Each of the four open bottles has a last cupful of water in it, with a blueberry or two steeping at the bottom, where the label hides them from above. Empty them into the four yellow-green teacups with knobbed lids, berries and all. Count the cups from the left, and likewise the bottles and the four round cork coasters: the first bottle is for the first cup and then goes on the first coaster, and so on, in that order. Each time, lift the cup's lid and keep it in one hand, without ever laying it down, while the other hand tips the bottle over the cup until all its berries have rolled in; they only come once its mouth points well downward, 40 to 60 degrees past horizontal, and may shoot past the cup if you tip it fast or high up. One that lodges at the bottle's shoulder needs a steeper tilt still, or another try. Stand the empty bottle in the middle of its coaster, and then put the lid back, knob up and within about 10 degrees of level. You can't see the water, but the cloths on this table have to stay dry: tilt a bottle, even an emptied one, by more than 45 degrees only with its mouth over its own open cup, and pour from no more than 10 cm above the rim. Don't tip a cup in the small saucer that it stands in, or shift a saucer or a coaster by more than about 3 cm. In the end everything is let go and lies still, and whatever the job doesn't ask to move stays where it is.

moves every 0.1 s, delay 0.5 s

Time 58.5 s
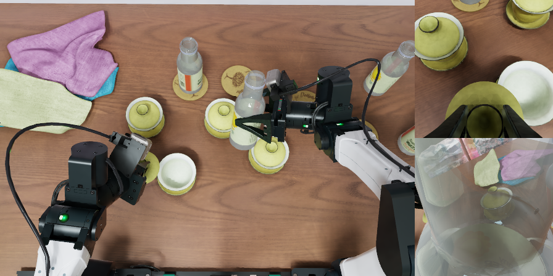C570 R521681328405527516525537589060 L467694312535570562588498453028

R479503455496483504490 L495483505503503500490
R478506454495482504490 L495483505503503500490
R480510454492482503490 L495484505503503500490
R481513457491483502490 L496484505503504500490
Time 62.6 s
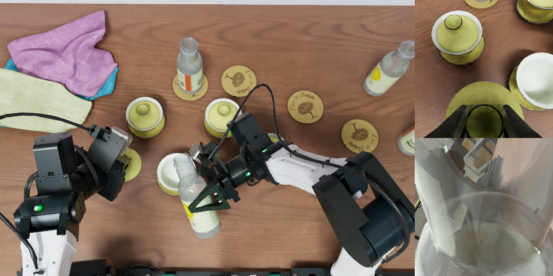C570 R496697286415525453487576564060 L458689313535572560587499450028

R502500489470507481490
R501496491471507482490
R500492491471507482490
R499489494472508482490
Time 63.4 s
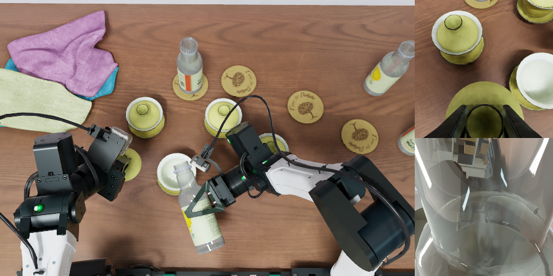C570 R495697282418523448518597515060 L458689313535572560587499450028

R495487502472509482490
R493484505473509482490
R492483507474509482490
R490481511475508483490
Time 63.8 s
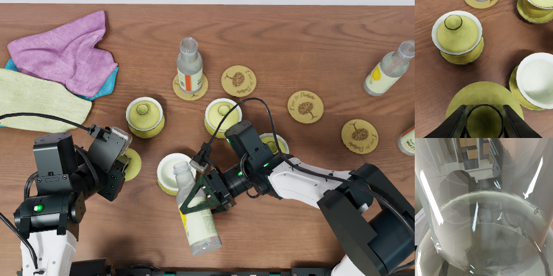C570 R494694283418522447530595493060 L458689313535572560587499450028

R489480513475508484490
R489480514476508484490
R489482513475508484490
R489484514477508485490
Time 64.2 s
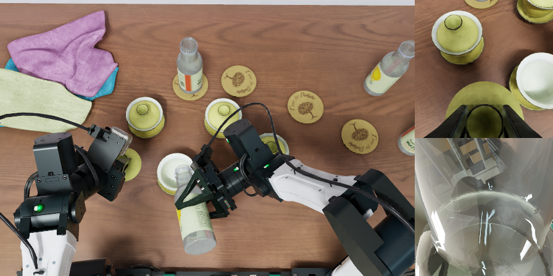C570 R492690284418520446544582463060 L458689313535572560587499450028

R489486514477508485490
R491490513479506486490
R493494512482506487490
R493498511485505489490
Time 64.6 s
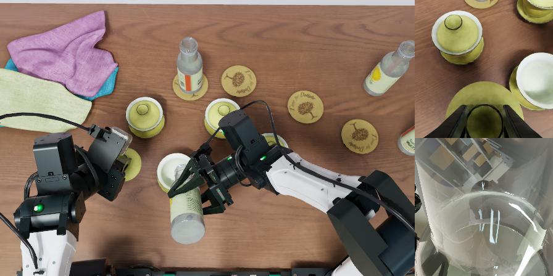C570 R489686288418519446552564443060 L458689313535572560587499450028

R495501509488504491490
R495502509488504492490
R495501510488504492490
R496501509491503493490
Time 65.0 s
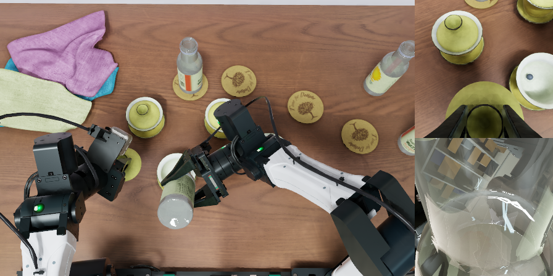C570 R486682291417517446555548432060 L458689313535572560587499450028

R497500507494503495490
R499501505496502497490
R499502505497502497490
R499502505498502497490
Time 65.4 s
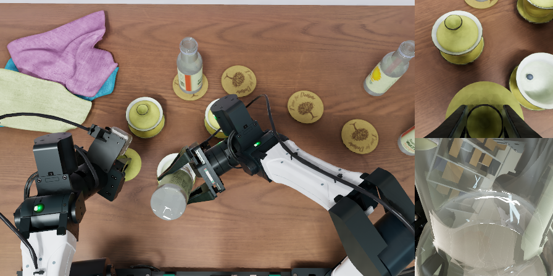C570 R485682293417517446556538426060 L458689313535572560587499450028

R499502505498502498490
R500502504498502498490
R500502503
R500502502
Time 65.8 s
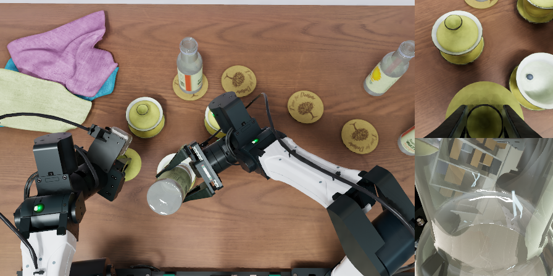C570 R485681293417517446556534424060 L458689313535572560587499450028

R499502501
R499502501
hold
hold
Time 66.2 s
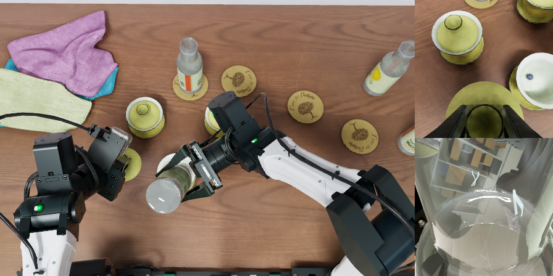C570 R484681294417517446556531423060 L458689313535572560587499450028

hold
hold
R504504494508499504490
R507507489515497507490
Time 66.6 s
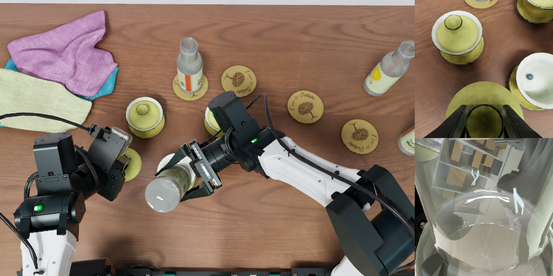C570 R484682294417517447556531423060 L458689313535572560587499450028

R511511483520496509490
R513510482524495512490
R513507482528494514490
R512505482529494516490
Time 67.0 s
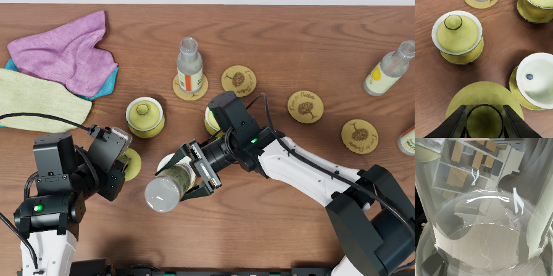C570 R484682294417517447555533424060 L458689313535572560587499450028

R512506483530493517490
R513508483528493516490
R512510485529493516490
R512509486529493516490
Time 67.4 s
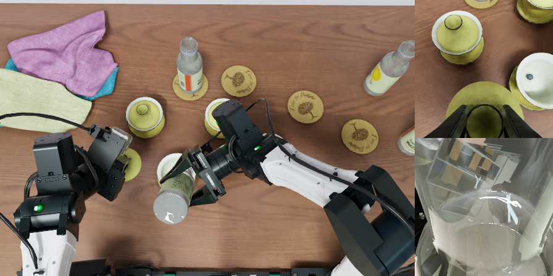C570 R487687291417520448555549432060 L458689313535572560587499450028

R512509488529492516490
R511510489529492517490
R511511490529492517490
R512514490528492516490
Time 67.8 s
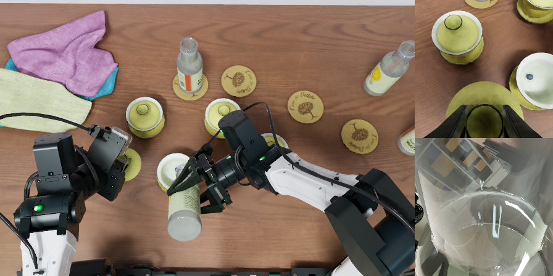C570 R490690287417522448549572451060 L458689313535572560587499450028

R511515493527492516490
R511516494526492516490
R511515495525492516490
R511512495525492516490
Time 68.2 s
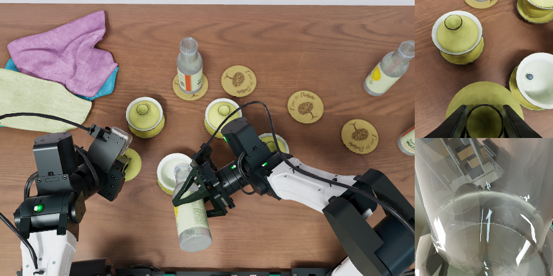C570 R492693283418524449539590480060 L458689313535572560587499450028

R509509496526492516490
R507507498526492517490
R506504501527492517490
R505501503527492517490
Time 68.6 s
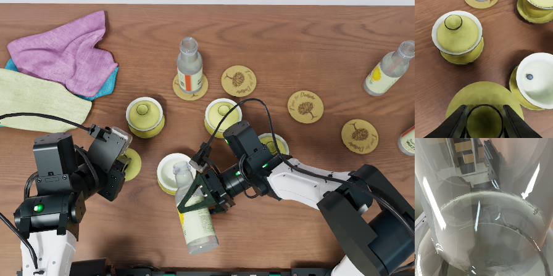C570 R494697283418526450528596503060 L458689313535572560587499450028

R501494507528492519490
R499491509529492520490
R498488510528493520490
R498486510527493520490
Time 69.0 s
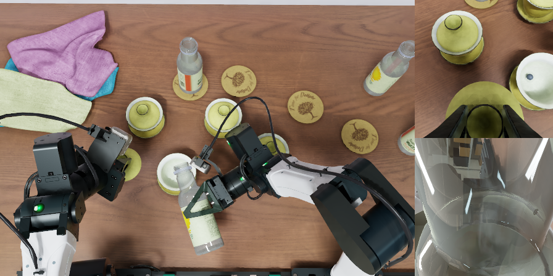C570 R496701282418528450516595526060 L458689313535572560587499450028

R496482513527494519490
R495479515527494519490
R497483510519496514490
R499488505511497510490
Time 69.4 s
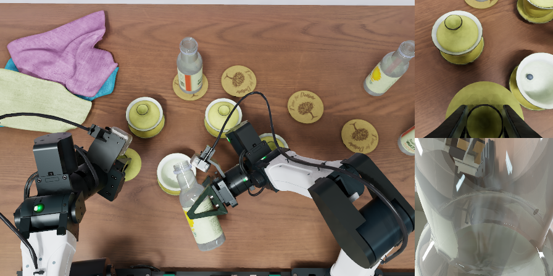C570 R497701284417528452500586551060 L458689313535572560587499450028

R501491500505498506490
R501491500503498505490
R501491501503498505490
R501491501502499505490
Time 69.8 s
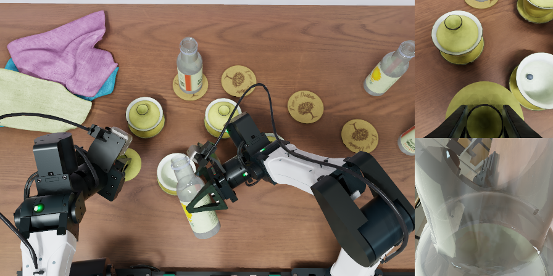C570 R495697288415528455485570570060 L458689313535572560587499450028

R501493501502499504490
R501495499
R501496499
R500497499
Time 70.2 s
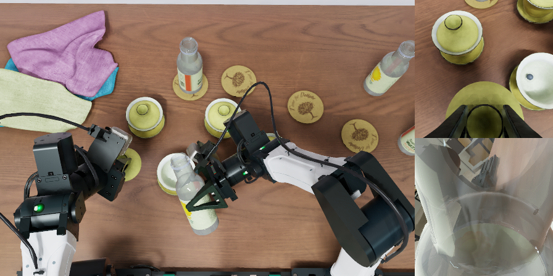C570 R495697288415527455483567572060 L458689313535572560587499450028

R500497500
R500498500
R500498500
R500498500
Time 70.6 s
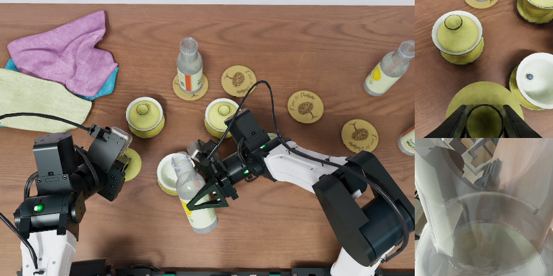C570 R495696288415525454480566573060 L458689313535572560587499450028

hold
hold
hold
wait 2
R505489504501502500490
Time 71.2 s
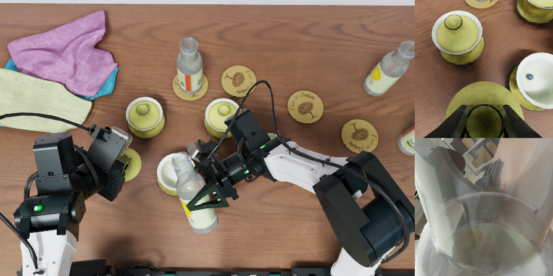C570 R495695288415525454480565573060 L458689313535572560587499450028

R509478508503505501490
R513468516507507503490 L502500499
R515466519508508503490 L503501499
R514473519506508502490 L504502499
R512476525509508502490 L505503499
R512477529509509502490 L507503498
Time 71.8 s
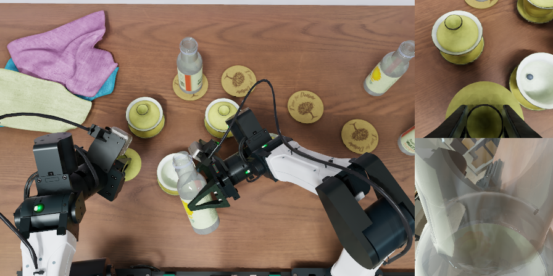C570 R497690289413525458481564575060 L458689313535572560587499450028

R513477534511510502490 L508503498
R509483525509507501490 L507504498
R508486528509507501490 L507505498
R510487532511508501490 L508507497
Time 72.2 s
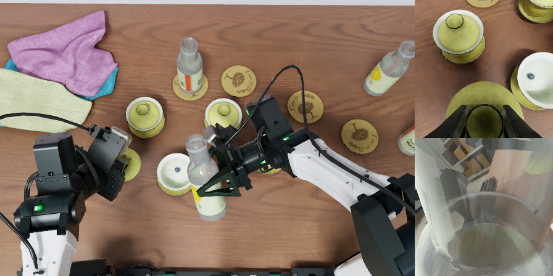C570 R502680296408524468487558580060 L458689313534573560587499451028

R513486540513511501490 L510508496
R509490531511508500490 L508509495
R508492531510508499490 L507511494497499500490
R509492536511509499490 L508513494497499500490
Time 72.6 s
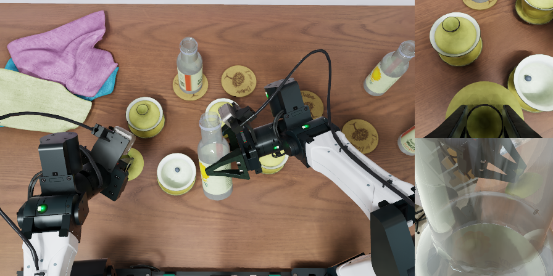C570 R506674303406523476491551585060 L460689313534572560587500450028

R512492544513511499490 L510514493497499500490
R509498535509509499490 L507513494497499499490
R509504537507509498490 L507513494497499499490
R509508541506509498490 L508513494497499499490
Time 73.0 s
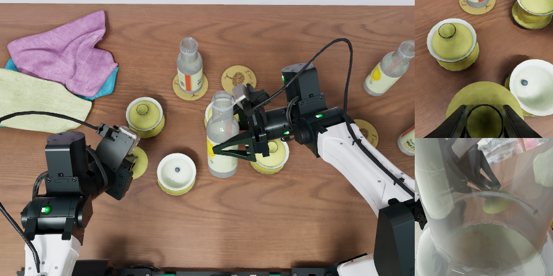C570 R509669313403523488498542591060 L462688313535571561587501450028

R512508550508511497490 L511514493497499500490
R509509539505509497490 L508514493497499500490
R509512539505510497490 L507514493497498500490
R510514543507510498490 L507514494497498500490
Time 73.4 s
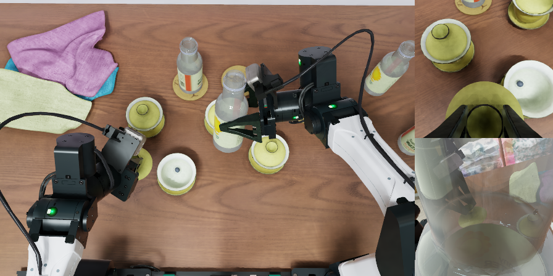C570 R513664325402521501506525597060 L465688313535571561586501450028

R513516550507512497490 L509514494497498500490
R510518540502510497490 L506514494497498500490
R509521540502511497490 L506514493497498500490
R509523544504511498490 L507514493497498500490
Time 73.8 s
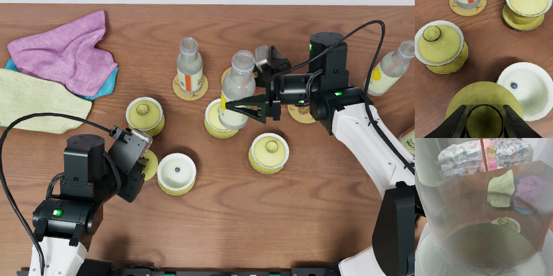C570 R516663334403521510513516598060 L468689312535572560586501449028

R512526550503512498490 L509514493497499500490
R510526539499511498490 L506513494497498500490
R509531537498511498490 L506514494497498500490
R508534538500511498490 L507515494497498501490
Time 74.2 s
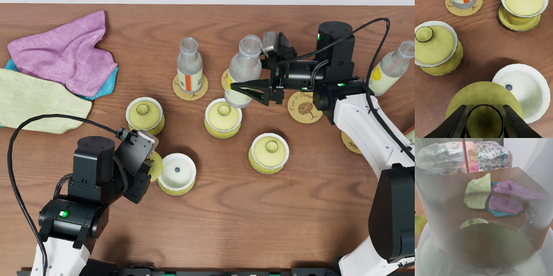C570 R519665347404519521522503597060 L471690312535572560586500449028

R509542542499512498490 L508516493497498501490
R509550538496512498490 L508516493497498501490
R507553534495511499490 L507516494497498501490
R506550530495511499490 L506515494497498501490
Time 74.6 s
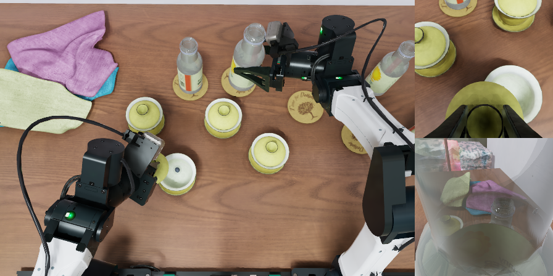C570 R522668356406518529529497596060 L473690311536571560586500449028

R505549525494510499490 L506515494497498501490
R505545521493509499490 L505515494497498501490
R504541517494508500490 L504516494497498501490
R504537515494507500490 L503516494497498501490
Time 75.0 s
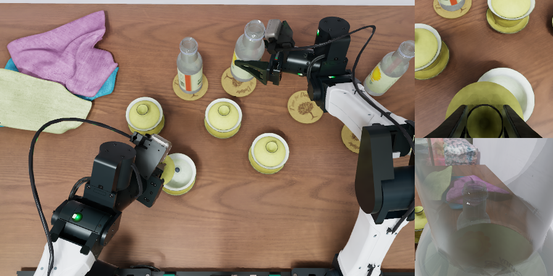C570 R523680367409518537537494593060 L477691310536571560586500449028

R503530512494506500490 L501515495497498501490
R503528509493505499490 L501515495497498501490
R503526508494504499490 L502515495497498501490
R502527508494504499490 L502515494497499502490
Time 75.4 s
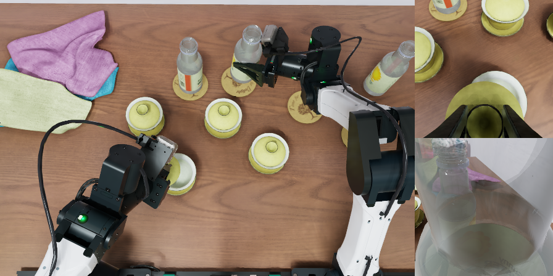C570 R524690371411518541541495591060 L480691310537570561586499449028

R503529508494504499490 L502515494497499502490
R503528507494504499490 L501514495498499502490
R503526507494504499490 L502514495
R502526507494504499490 L502515494498499501490
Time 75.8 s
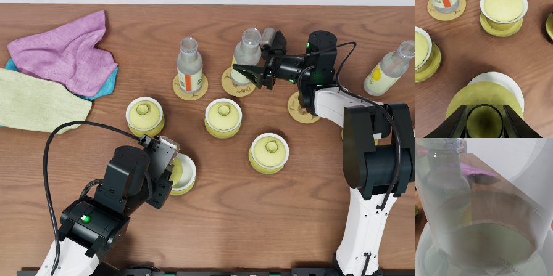C570 R524693372411519542542497591060 L481691310536570561586499449028

R503525507494504499490 L501515494497499501490
R503523506495504499490 L499515494497498502490
R503520506495504499490 L499514495497499502490
R503519506496504499490 L498513495497499502490
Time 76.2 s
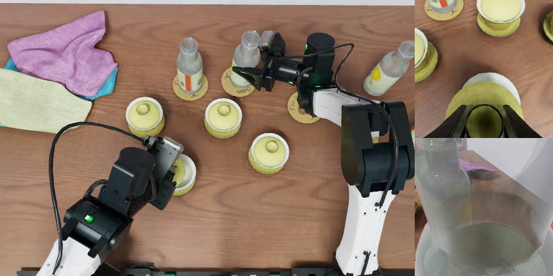C570 R524696372411520541542499591060 L482692310536570561586499449028

R502519506496504499490 L498513495
R502520506496504499490 L498512496
R502516506496504499490 L499510496
R501509504498503500490 L499506498
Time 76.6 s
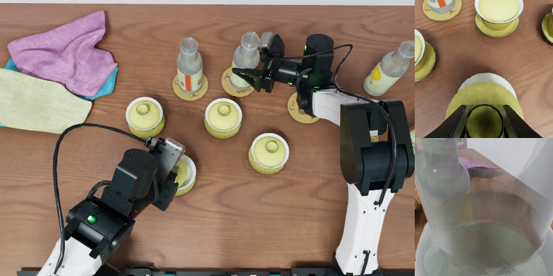C570 R524697372411521541542500591060 L483692309536570561586499450028

R500501503 L500503499
hold
hold
hold
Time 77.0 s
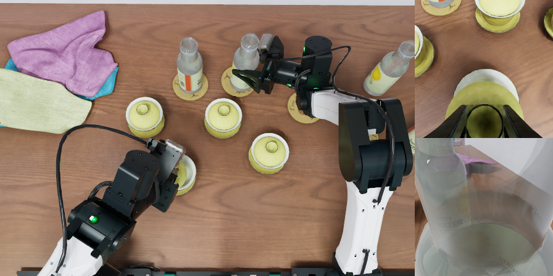C570 R525702373413523543545503589060 L482695308535572560587499450028

hold
R500501499500499500531 L502503503502500499490
R500500499500499500531 L504505506503500498490
R500500499500499500519 L505509508503500498490
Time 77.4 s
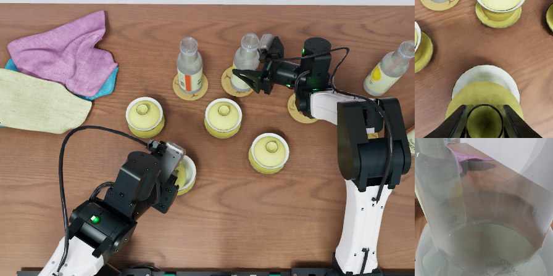C570 R525702373413523544546503589060 L482695308534573559587499450028

R501501498 L505512509503500498490
R511499493 L505515508
R522496488 L504517506500500500490
R530495484 L502516503498500501490
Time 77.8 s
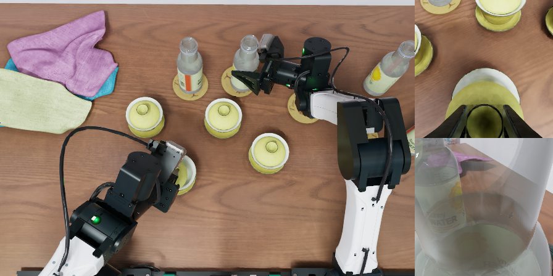C570 R525702374413523544546503589090 L483695309536570562587499450028

R530492480 L500513500497500502490
R523483480503497499500 L499511498497500502490
R515478483505497499500 L499507499
R511478484506497500500 L499505499498500501490
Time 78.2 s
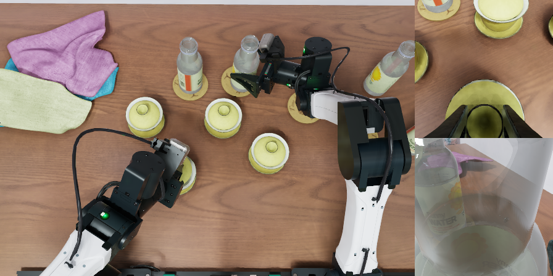C570 R527702374413523544546504589090 L485701313537568563587499450028

R510483485504497500500 L499504500
R509486485503497500500 L500503500
R509486487503498500500 L500503500498500501490
R508485487504498500500 L500503500
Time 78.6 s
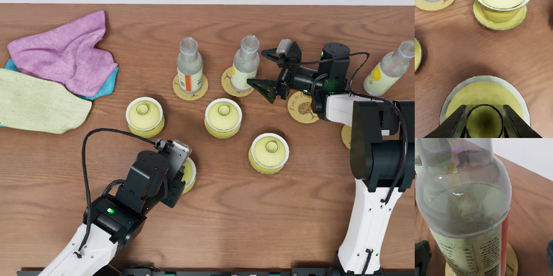C570 R537703370414525545548506588090 L485705313536571561587499450028

R507485487503498500500 L500502500
R507485486503498500500 L500503500
R505486488503498500500 L499503500
R502487489503498500500 L499503499
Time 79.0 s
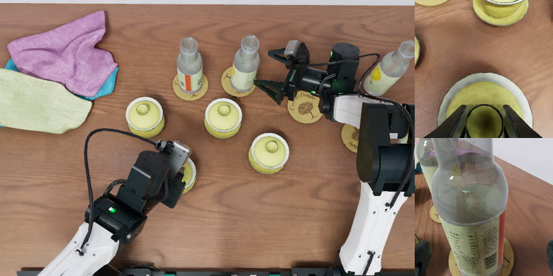C570 R540702369414524545547506588090 L485706312535572560587499450028

R500488490502498500500 L499503499
R500488490 L499503499
R500488490 L499503499
R500487491503498500500 L499503499
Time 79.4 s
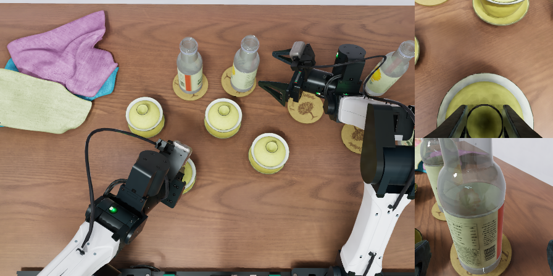C570 R542701368414524545547505588090 L485706313535571561587499450028

R500489494503499500500 L499502499
R500494496
R500500497
hold
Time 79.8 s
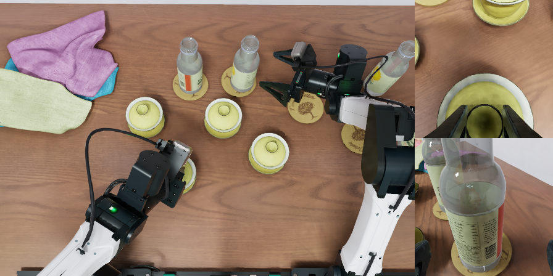C570 R542701367413524544546506588090 L485706313535571561587499451028

hold
hold
hold
L500501499499500501526
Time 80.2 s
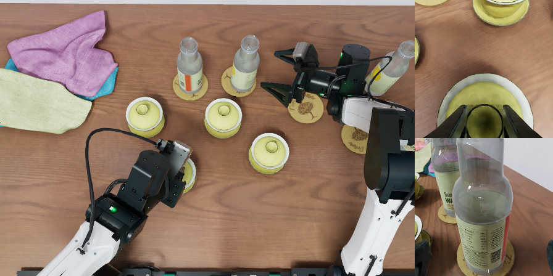C570 R542698365413523544545504589090 L485706313535571561587499451028

L500500499499500501526
L501496502501500499515
L503490505504500498500
L504482506507500496500
L504476506509500495500
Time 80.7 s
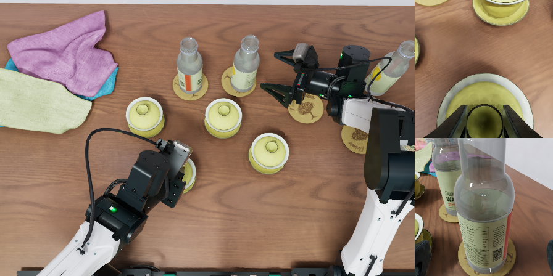C570 R542698365413523544545504589090 L485707312534573559587499451037

L505468517508501493500
L505464527506503492500
L505465538503506491500
L505468542502510490500
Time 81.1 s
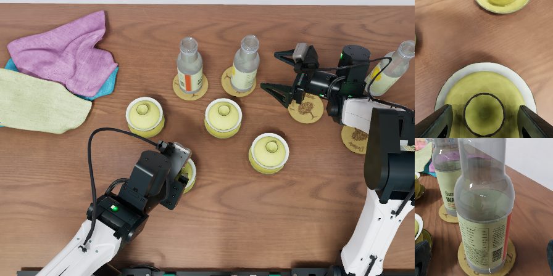C570 R542698365413523544545504589090 L484708312534574558587499451052

L505476539501513490500
L505480538501516489500
L504482539500517489500
L502484541500518489500
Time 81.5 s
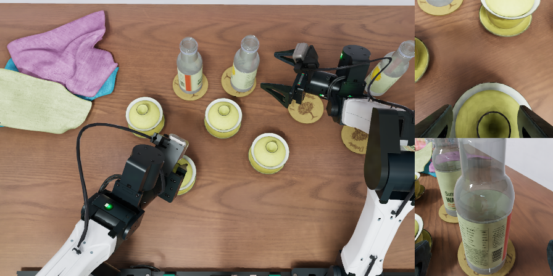C570 R542698365413523544545503589090 L483699320538569562588495452052

L505485529502516491500
L503488528502516490500
L500490531500516489500
L494493540499516489500
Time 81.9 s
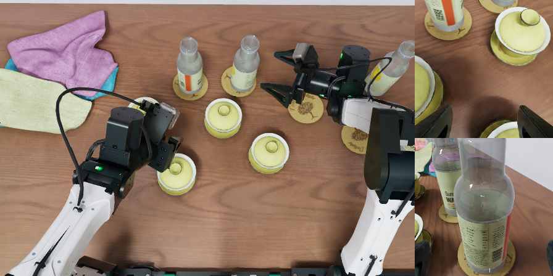C570 R542698365413523544545503589090 L481698334548568555583485446052

L498492530501514491500
L498493530503514490500
L496495532501515489500
L491501539500514488500
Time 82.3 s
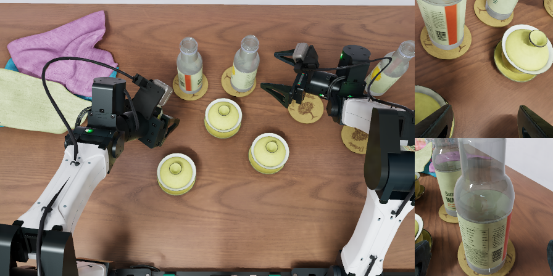C570 R542698365413523544545503589090 L480699345559567545575474439052

L494499528503511491500
L496499525504511491500
L496498524503511491500
L493502528503509491500
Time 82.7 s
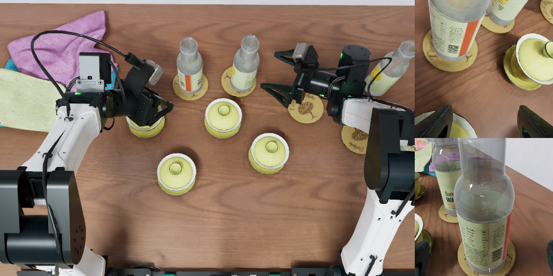C570 R542698365413523544545503589090 L478702353568564536567465435052

L493504523503508492500
L496499517504506493500
L498497515505506494500
L498497513504505494500
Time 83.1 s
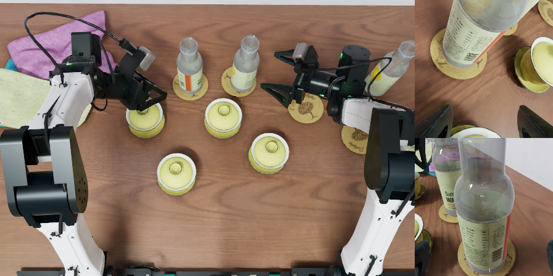C570 R542698365413523544545503589090 L475706363576561525558456432052

L497500513504504494500
L497501511503503495500
L497501510503503495500
L497500510503503495500
